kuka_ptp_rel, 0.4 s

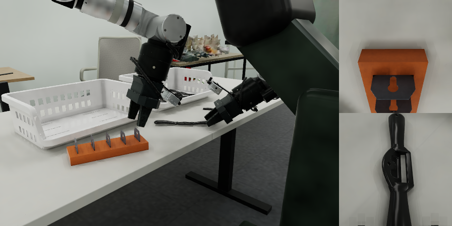R joints -22 -39 99 -89 77 53 25, 97 -65 17, 61 53 -59, 65 -76 0, 45. L joints -65 46 -105 -124 31 90 87, 141 214 85, 11 33 -94, -95 33 0, 59. Camera -387 640 307, 66 -69 -30, -73 -69 0

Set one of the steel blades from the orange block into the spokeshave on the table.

R: GRIP(45.7)
L: PTP_REL {A1 1.86, A2 -3.27, A3 -1.02, A4 7.57, A5 -1.55, A6 -4.09, A7 0.90}
L: GRIP(58.0)
